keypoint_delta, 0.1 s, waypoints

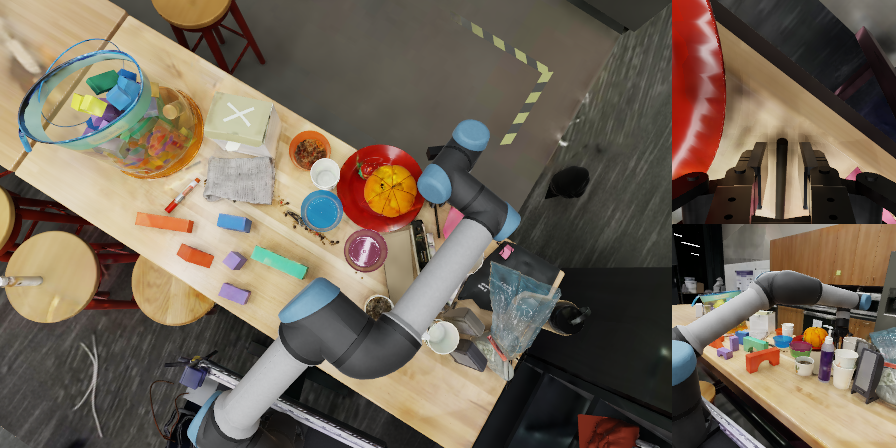R 289 1053 186, -2 94 -35, 99 7 13, 19. Camera 1078, 0 99 11, 100 0 0

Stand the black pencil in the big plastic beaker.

R501499499504500500495500499
